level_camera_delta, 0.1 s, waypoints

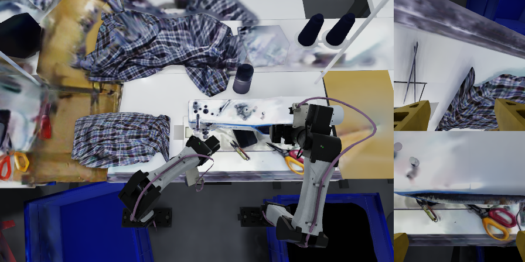R 301 825 281, -2 88 48, 100 1 2, 94. L -89 1035 215, -40 91 9, -84 -32 -43, 55. Camera 1140, -2 95 32, 100 2 0

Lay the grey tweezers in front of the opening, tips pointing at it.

R500500500 L467473475498490496505
